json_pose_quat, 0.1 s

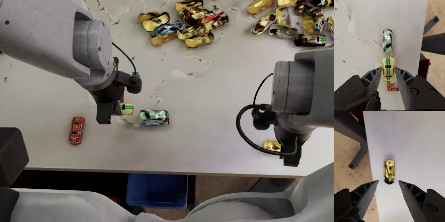R 263 -298 54, 0 0 -100, 100 -9 0, 45. L 332 62 81, 0 0 -100, -100 0 0, 29. Camera -3 -202 864, 38 18 -91, 7 -98 -16
{"right": {"position": [0.263, -0.298, 0.054], "rotation": [0.000, 0.739, 0.674, -0.003], "gripper": 0.045}, "left": {"position": [0.332, 0.062, 0.081], "rotation": [0.002, -0.706, 0.709, 0.000], "gripper": 0.029}}

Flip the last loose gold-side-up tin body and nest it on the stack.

{"right": {"position": [0.263, -0.299, 0.048], "rotation": [0.000, 0.739, 0.674, -0.002], "gripper": 0.040}, "left": {"position": [0.331, 0.054, 0.080], "rotation": [0.002, -0.703, 0.711, 0.001], "gripper": 0.027}}
